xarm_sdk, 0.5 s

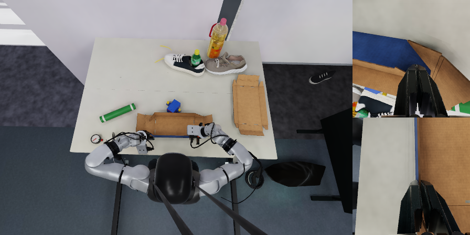R 239 -76 52, -3 59 -81, 100 5 0, 2. L 233 153 51, 36 -24 -90, -1 96 -27, 0. Camera 14 4 1000, 33 0 -95, 6 -100 2
right.set_servo_cartesian([239.5, -76.4, 52.0, -180.0, -36.3, 92.6])
right.set_gripper_position(24)
left.set_servo_cartesian([232.5, 153.2, 50.8, -163.6, 20.1, -173.5])
left.set_gripper_position(0)

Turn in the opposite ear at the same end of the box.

right.set_servo_cartesian([239.5, -76.4, 52.0, -179.9, -36.3, 92.4])
right.set_gripper_position(0)
left.set_servo_cartesian([286.2, 171.0, 87.8, -161.1, 18.8, -171.3])
left.set_gripper_position(5)
